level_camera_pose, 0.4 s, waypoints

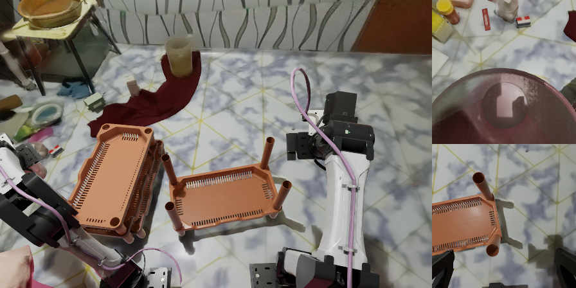R 238 601 393, 1 87 49, 100 -1 0, 90. L -648 735 429, -39 83 40, 72 0 70, 73. Camera 1061, -2 83 56, 100 2 0
R560650348501587549600499500090 L338684357461583540572500570073

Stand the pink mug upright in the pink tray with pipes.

L349666356461584539570499571061
